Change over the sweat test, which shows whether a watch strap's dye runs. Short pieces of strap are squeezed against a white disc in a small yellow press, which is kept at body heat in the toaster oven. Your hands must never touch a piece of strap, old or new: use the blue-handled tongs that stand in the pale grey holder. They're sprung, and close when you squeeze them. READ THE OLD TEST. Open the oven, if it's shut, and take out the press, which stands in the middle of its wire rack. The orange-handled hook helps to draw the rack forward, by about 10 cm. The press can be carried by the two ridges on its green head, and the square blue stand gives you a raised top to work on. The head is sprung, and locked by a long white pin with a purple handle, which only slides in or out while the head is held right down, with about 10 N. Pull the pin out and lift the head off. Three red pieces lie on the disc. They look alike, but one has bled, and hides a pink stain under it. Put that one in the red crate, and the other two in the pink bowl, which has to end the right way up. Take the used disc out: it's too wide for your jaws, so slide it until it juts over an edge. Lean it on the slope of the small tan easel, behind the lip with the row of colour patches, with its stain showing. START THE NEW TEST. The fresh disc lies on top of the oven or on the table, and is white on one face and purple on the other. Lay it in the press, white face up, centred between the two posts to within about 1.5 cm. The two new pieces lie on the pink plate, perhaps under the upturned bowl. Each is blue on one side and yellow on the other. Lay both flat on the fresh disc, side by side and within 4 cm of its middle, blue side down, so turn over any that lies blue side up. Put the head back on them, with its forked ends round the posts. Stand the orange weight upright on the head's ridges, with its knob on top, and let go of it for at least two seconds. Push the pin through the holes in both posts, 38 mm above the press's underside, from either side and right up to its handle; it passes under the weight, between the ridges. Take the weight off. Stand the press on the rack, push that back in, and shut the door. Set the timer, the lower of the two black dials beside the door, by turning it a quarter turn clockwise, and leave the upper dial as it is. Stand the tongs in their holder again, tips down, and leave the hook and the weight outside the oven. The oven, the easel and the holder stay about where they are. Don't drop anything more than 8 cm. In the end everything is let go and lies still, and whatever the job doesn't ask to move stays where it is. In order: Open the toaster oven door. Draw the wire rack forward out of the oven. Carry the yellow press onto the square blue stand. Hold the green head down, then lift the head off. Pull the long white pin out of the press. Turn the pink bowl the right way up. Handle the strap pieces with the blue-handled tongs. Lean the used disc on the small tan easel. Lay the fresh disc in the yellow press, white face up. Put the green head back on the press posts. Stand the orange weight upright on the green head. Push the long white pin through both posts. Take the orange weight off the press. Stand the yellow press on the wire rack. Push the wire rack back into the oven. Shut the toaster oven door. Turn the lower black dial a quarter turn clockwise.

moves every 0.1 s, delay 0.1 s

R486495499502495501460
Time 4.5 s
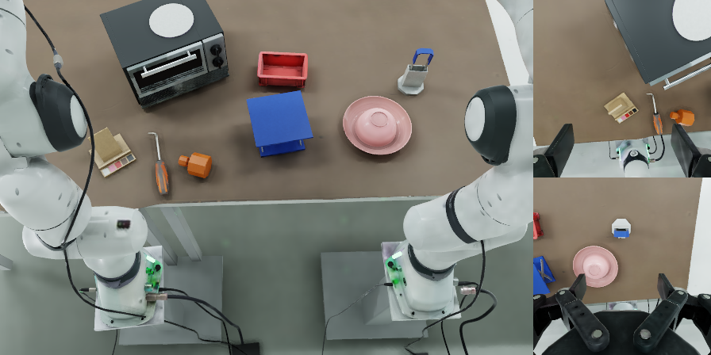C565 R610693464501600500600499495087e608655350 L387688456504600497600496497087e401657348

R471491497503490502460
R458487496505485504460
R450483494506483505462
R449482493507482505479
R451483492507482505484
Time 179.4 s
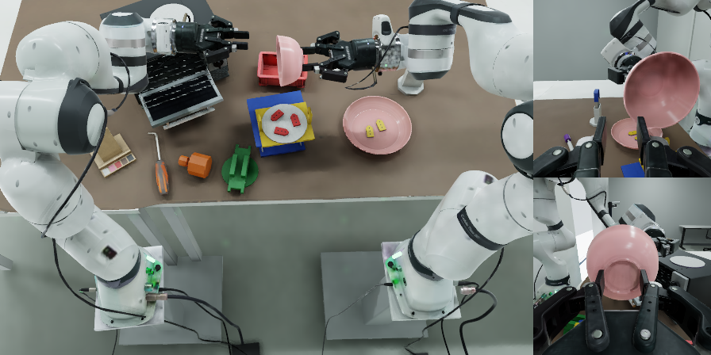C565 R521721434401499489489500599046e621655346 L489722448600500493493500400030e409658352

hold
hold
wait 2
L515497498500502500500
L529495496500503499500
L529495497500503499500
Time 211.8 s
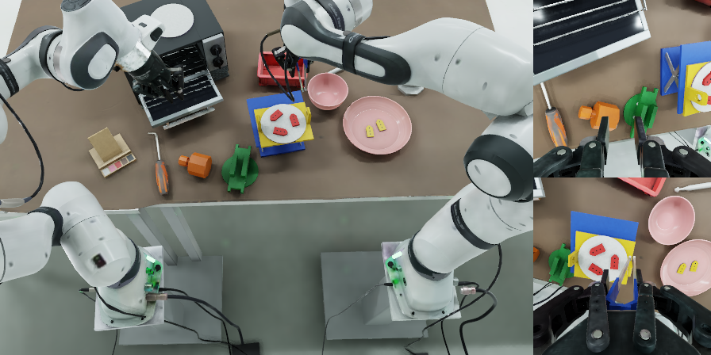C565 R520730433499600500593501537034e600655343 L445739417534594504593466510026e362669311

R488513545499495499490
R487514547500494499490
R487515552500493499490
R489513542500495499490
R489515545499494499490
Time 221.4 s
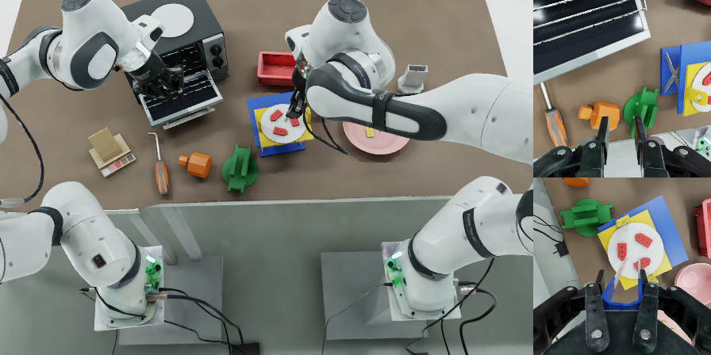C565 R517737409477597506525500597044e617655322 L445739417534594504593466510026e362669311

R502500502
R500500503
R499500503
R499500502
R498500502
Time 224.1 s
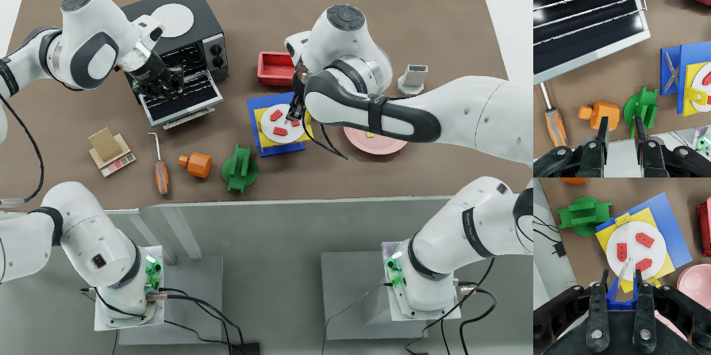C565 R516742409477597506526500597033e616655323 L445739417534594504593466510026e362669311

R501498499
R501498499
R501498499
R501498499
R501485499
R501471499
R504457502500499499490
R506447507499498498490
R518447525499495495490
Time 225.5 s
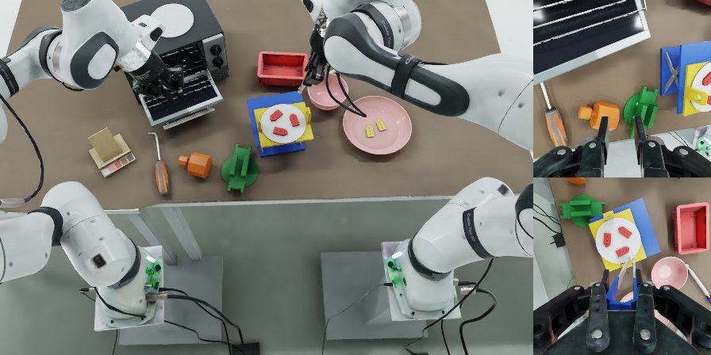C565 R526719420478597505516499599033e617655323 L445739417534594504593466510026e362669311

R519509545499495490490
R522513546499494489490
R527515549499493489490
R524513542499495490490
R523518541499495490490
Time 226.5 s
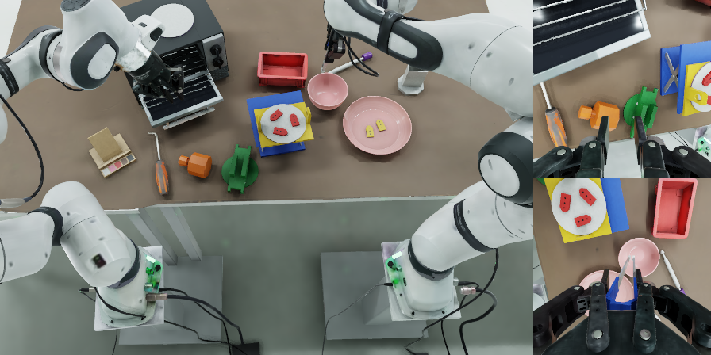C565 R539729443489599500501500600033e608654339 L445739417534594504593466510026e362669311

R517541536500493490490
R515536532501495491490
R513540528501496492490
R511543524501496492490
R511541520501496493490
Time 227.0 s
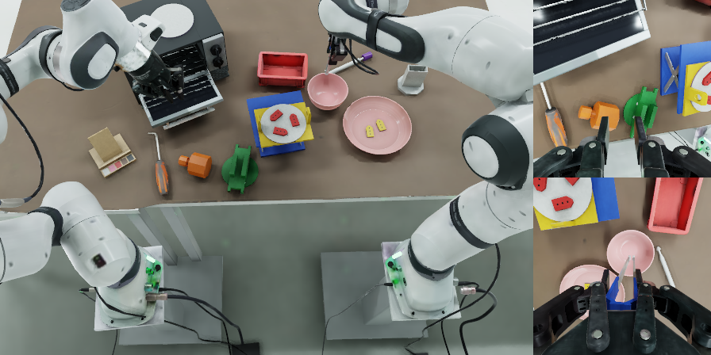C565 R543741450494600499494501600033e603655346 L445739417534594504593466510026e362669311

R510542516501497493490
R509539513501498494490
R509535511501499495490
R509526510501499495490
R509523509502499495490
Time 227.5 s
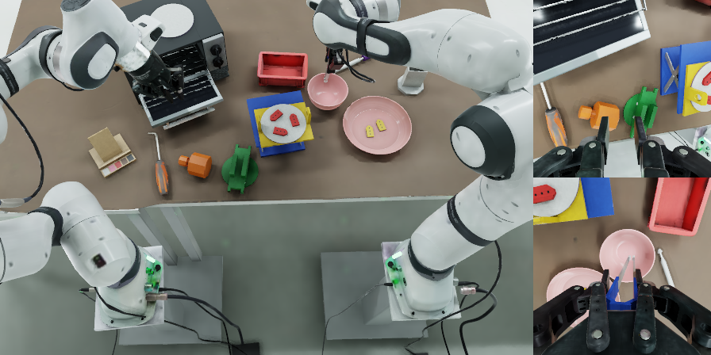C565 R543753452496600498492501600033e601655350 L445739417534594504593466510026e362669311

R508521509502499495490
R508521509502499495490
R508521509501499495490
R507521509501499495490
R507521510501499496490
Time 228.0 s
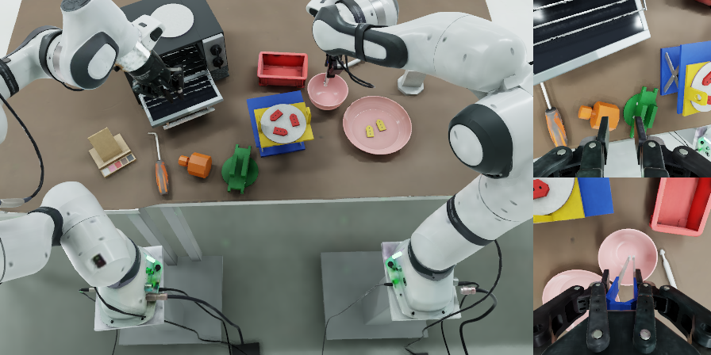C565 R543756452496600498492501600033e600656350 L445739417534594504593466510026e362669311

R507521510502499496490
R507519510501499496490
R507515509501499496490
R507512509501499496490
R507510509501499496514
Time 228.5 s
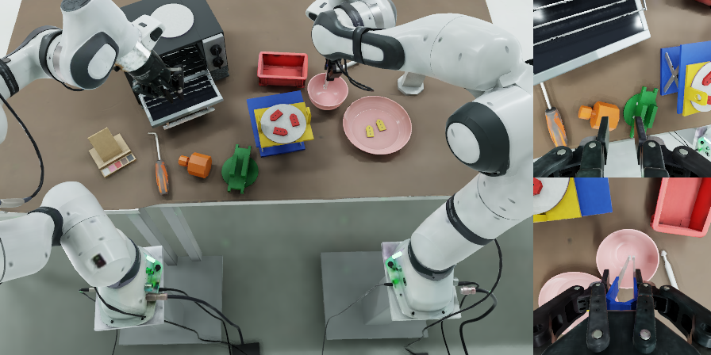C565 R543760452497600499492501600033e599656352 L445739417534594504593466510026e362669311

R507510509501499496511
R507510509501499496511
R506509508501499496505
R504507507501499497500
R501503505
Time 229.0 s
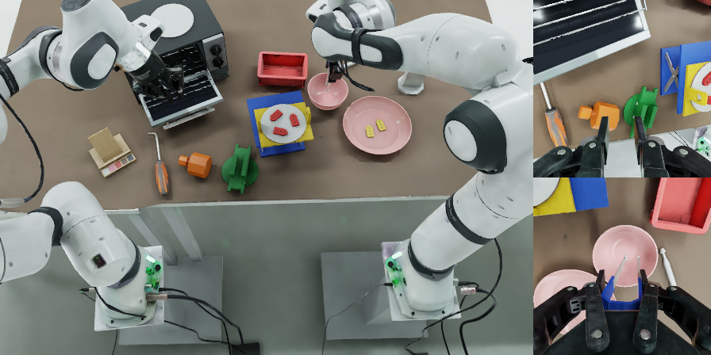C565 R545762453499600499491500600044e599656353 L445739417534594504593466510026e362669311

R500499503
R499497502
R499496501
R499497501
R499498499
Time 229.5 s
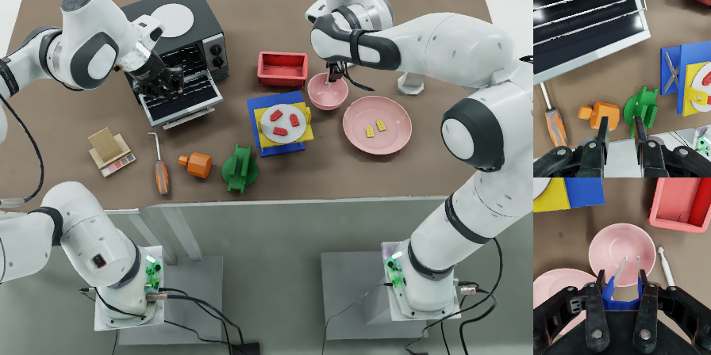C565 R545762454500600500490500600044e598656354 L445739417534594504593466510026e362669311

hold
hold
R500500498
R500500498
R500500498
R500500498
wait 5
R499484500
R499468500
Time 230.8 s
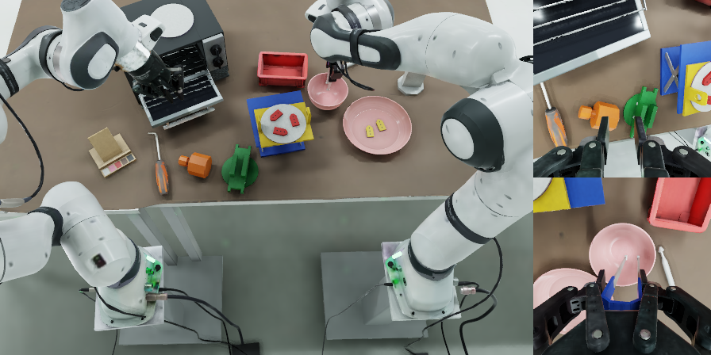C565 R545762454500600500491500600044e598656353 L445739417534594504593466510026e362669311

R499454499
R500446498
R498439492501503503500
R495435487502505504500
R488434476502507506500
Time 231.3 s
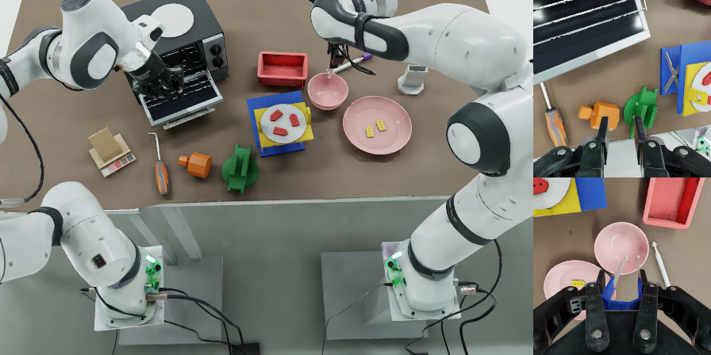C565 R544744454500600500493500600044e601655349 L445739417534594504593466510026e362669311

R481436467502509508500
R473444455502510509500
R467452447501510511500
R465467445500509511500
R467480445499508511500
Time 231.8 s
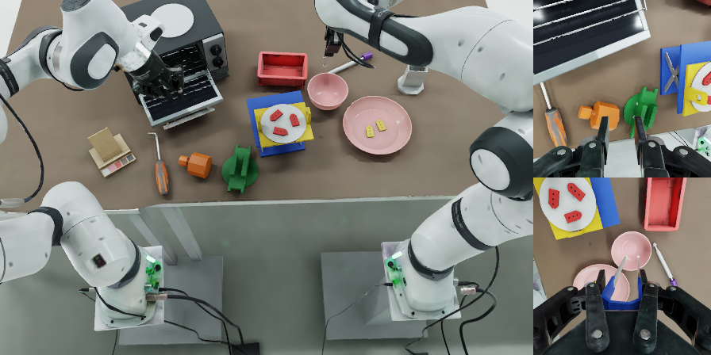C565 R536721442494600505506496600044e606654339 L445739417534594504593466510026e362669311

R470490447499507510500
R472499448498507510500
R472504449499507510500
R472507450499507511500
R472514452500507511500
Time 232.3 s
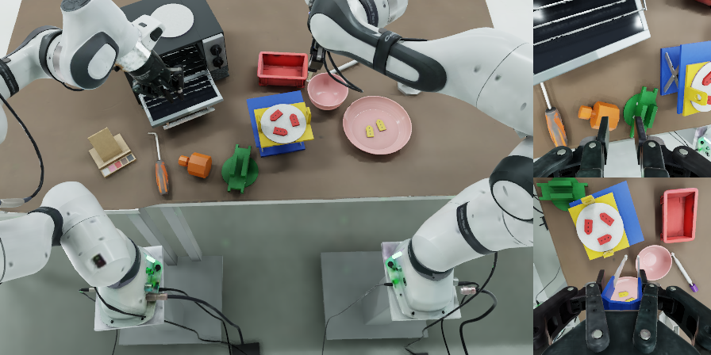C565 R526719426489599505516497599044e611654330 L445739417534594504593466510026e362669311

R474521453500507512500
R476525456500507511500
R484520467500505510500
R489522475500504509500
R493523482500503508500
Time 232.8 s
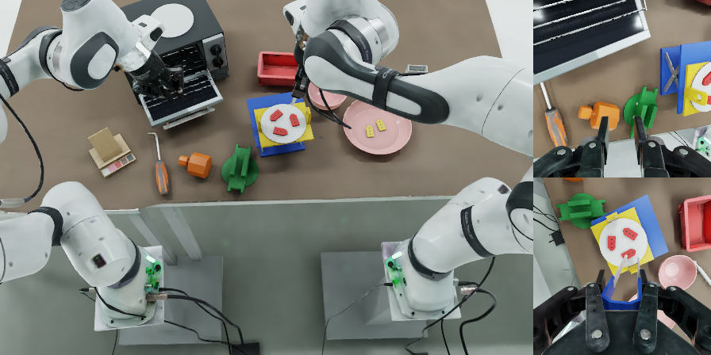C565 R519725414484599506523498597044e614655324 L445739417534594504593466510026e362669311

R494524485500502508500
R494522486500502507500
R495519487500502507500
R496515489499501507500
R497512490499501507500
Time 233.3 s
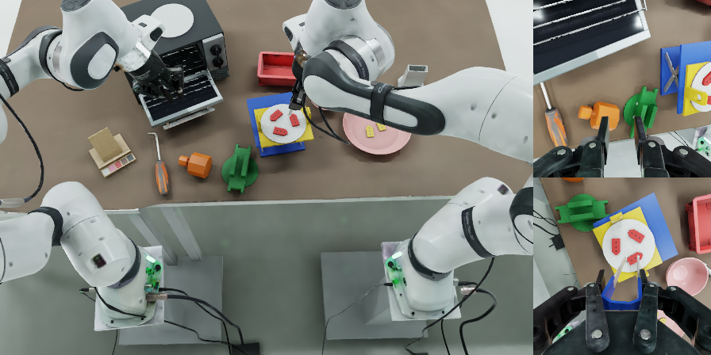C565 R518733411482598506525498597044e615655323 L445739417534594504593466510026e362669311

R497511491500501506500
R497510492500501506500
R497510492500500506500
R497510492500500506500
R497507492500500506500
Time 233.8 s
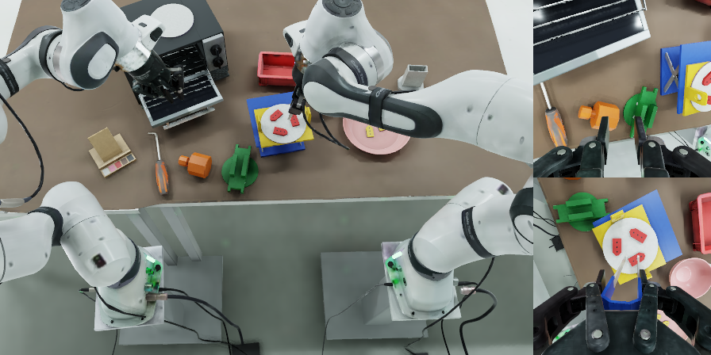C565 R518737411482598507525498597044e615655323 L445739417534594504593466510026e362669311

R496505493500500506500
R496502493500500506500
R496501493500500506500
R496501493499500506500
R496501493499500506500
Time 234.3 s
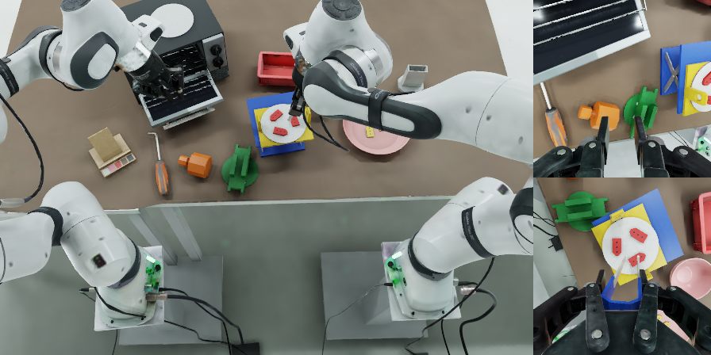C565 R517738411481598506526499597044e615655322 L445739417534594504593466510026e362669311

R498501494500500505500
R501500495501499503500
R502499497
R502499498
hold
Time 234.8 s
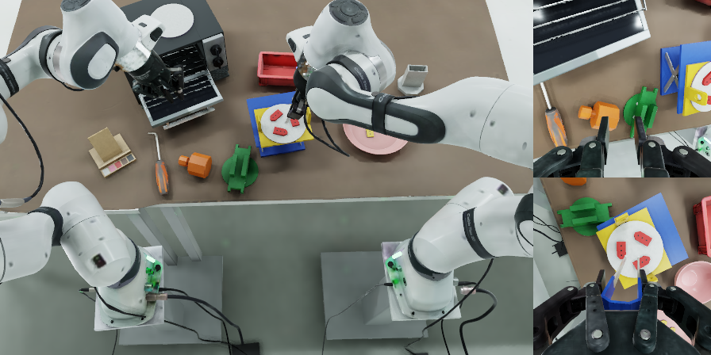C565 R517738409477597507526500597044e617656321 L445739417534594504593466510026e362669311

hold
R499501502
R498501502
R498501502
R498501502
R498501502
R498501502
R498501502
R497501502
R496501501
R496501501
R496500501
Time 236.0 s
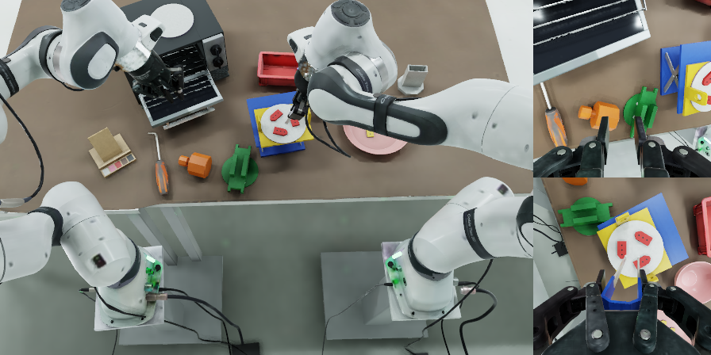C565 R517738409477597507526499597044e617656321 L445739417534594504593466510026e362669311

R497503501
R497507501
R498510501
R498513500
R500511499
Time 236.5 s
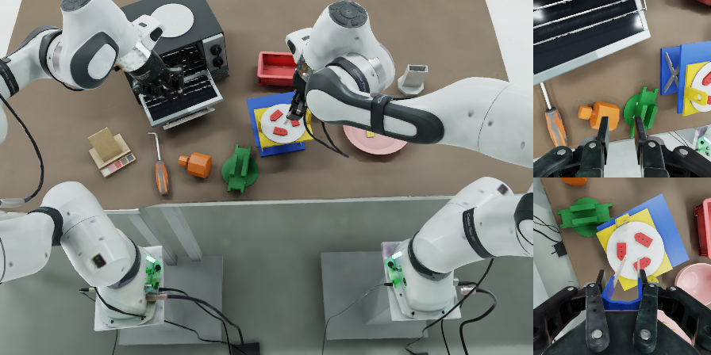C565 R516740409477597507526500597044e616655322 L445739417534594504593466510026e362669311

R500508498
R501504498
R501502498
R501502498500500501460
R501502498500500501460
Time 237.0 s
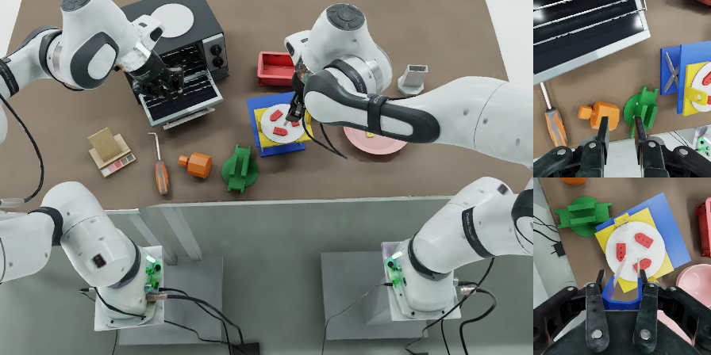C565 R516742409477597506526500597043e615655322 L445739417534594504593466510026e362669311

R501502498500500500460
R502501498500500500468
R501499498500500500468
R501499498500500500468
R501499499
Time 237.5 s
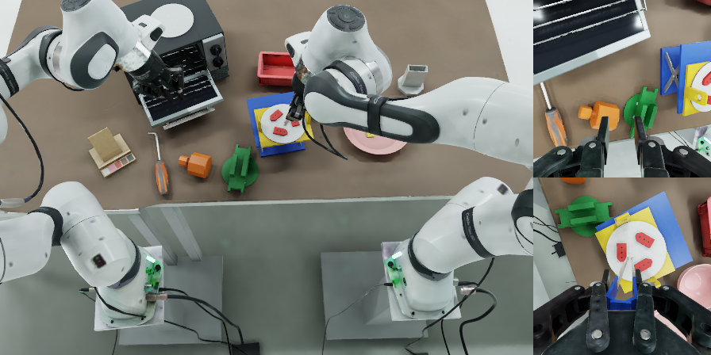C565 R516742409477597506526500597032e616655322 L445739417534594504593466510026e362669311

R501499499
R501499499
R501499499
R501485499
R501471499
R504456502
R507445506500499498490
R519444524499496495490
R530448541499493492490
R537464553500492490490
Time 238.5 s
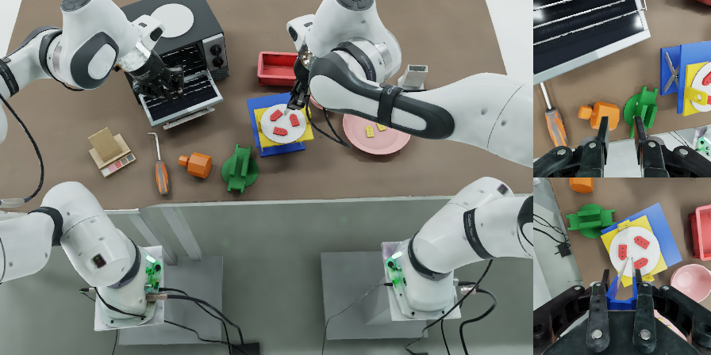C565 R518725411476597505521500598032e617656321 L445739417534594504593466510026e362669311

R537481558500492489490
R533494558500493489490
R523501546499495490490
R523507545499495489490
R526509545499494489490
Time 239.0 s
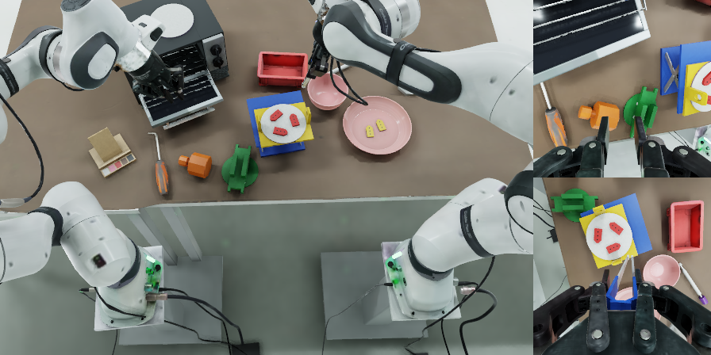C565 R527720425479598504513499599032e614655327 L445739417534594504593466510026e362669311

R530511549500494489490
R527509542500495490490
R527515541499495490490
R527520540499495489490
R529525543499494488490
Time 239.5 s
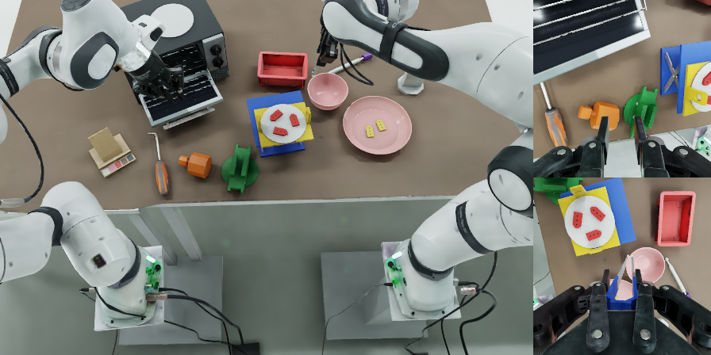C565 R534724437484599502505498600032e610654334 L445739417534594504593466510026e362669311

R525521537499495489490
R522526536499495490490
R521531535500494490490
R522538536500494490490
R519532532501495491490
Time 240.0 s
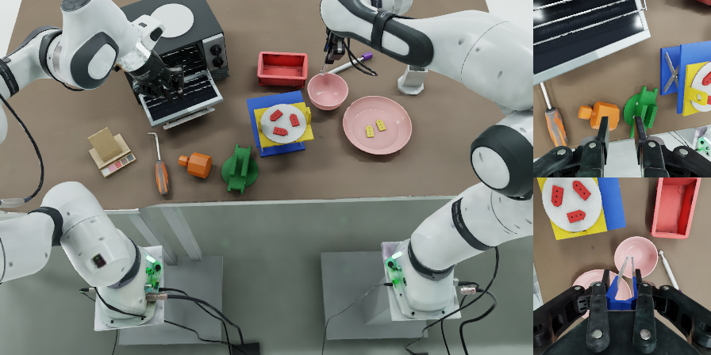C565 R540735446491600499497500600032e605654342 L445739417534594504593466510026e362669311

R517536527501496491490
R515540523501496491490
R514537520501496492490
R513538516501497493490
R513535513501498494490
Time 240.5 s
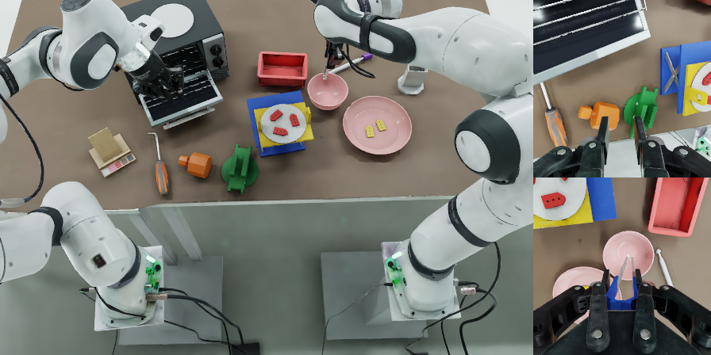C565 R542748451495600498492501600032e601655348 L445739417534594504593466510026e362669311

R513532511502499494490
R512523510502500495490
R512520510502500495490
R512517509502500495490
R511517510501500495490
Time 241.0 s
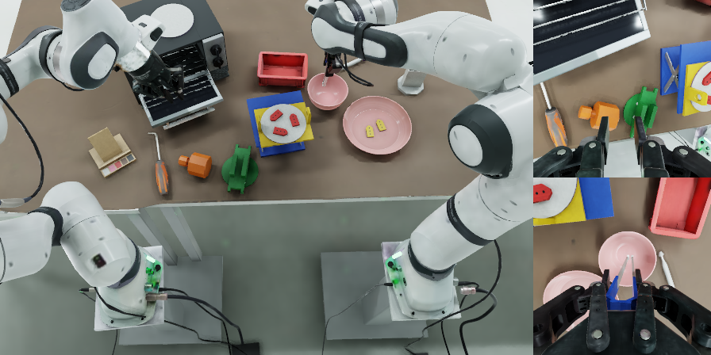C565 R542755452496600499492501600032e600656350 L445739417534594504593466510026e362669311

R511517510501499495490
R511517510501499495490
R511517510501499495490
R511517510501500495490
R511515510502500495490
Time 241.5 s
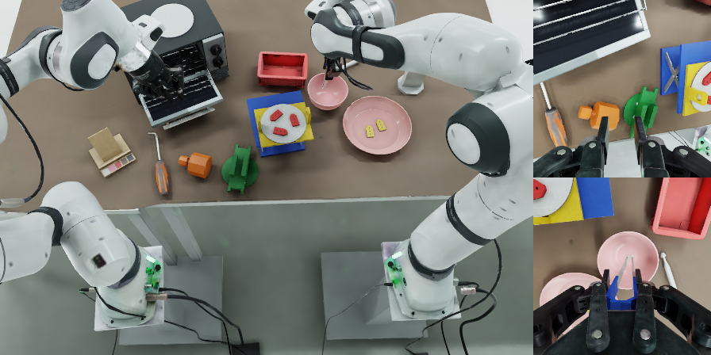C565 R543759452496600498491501600032e599656351 L445739417534594504593466510026e362669311

R510512510502500495490
R510509510501500495490
R510507510501500495514
R510506510501500495512
R510506510501500495512
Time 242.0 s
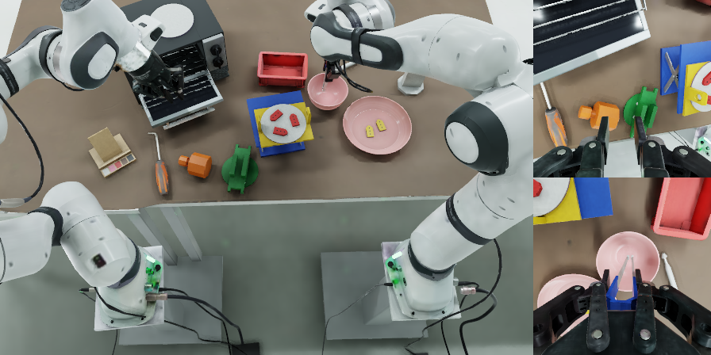C565 R543761452497600499491501600037e599656352 L445739417534594504593466510026e362669311

R508506509501500496507
R505504508
R501501506
R499499504
R498497502
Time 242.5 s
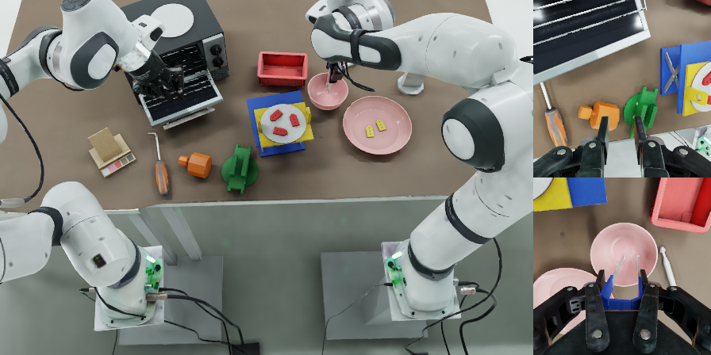C565 R545763454500600500490500600044e598656353 L445739417534594504593466510026e362669311

R499497500
R499498499
R499499498
R500500497
R500500497
R500500497
R500500497
R501500497
R501500498
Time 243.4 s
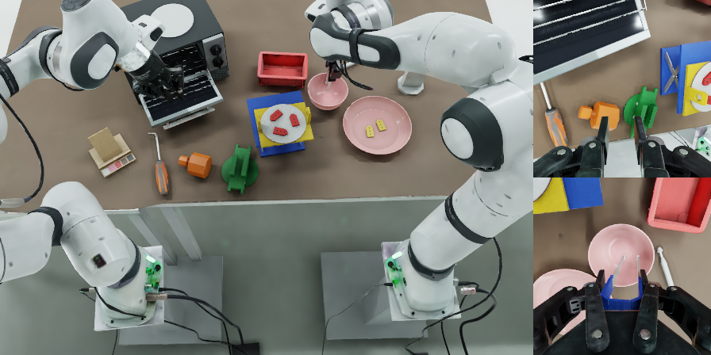C565 R545762455500600500491500600044e598656354 L445739417534594504593466510026e362669311

hold
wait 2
R500484499
R500468499
R500454499
R500444499
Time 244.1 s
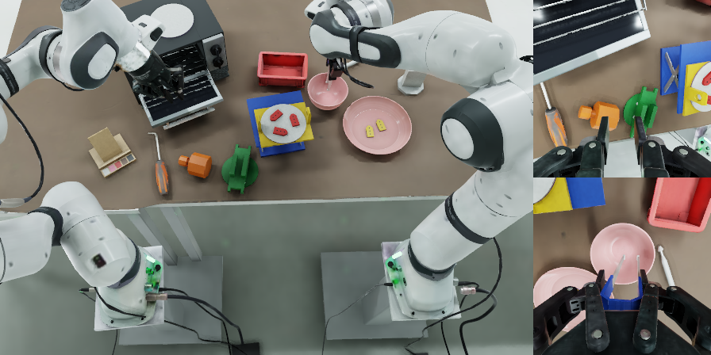C565 R545759454501600499491501600044e598656353 L445739417534594504593466510026e362669311

R497437493502503503500
R494433488502505504500
R487434477502507506500
R480436468502509507500
R472444457501510509500
